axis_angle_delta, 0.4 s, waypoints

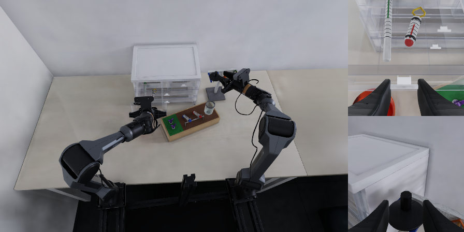R 485 -249 247, 77 62 -18, 62 -78 -1, 35. L 339 115 184, 71 0 -70, 0 -100 0, 28. Camera -159 30 990, 50 -3 -87, -5 -100 1

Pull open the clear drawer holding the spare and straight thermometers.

right gripper: 3.6
left position: -3.2 0.0 -0.1; rotation: 0.10 0.88 0.46 0.8; gripper: 0.0
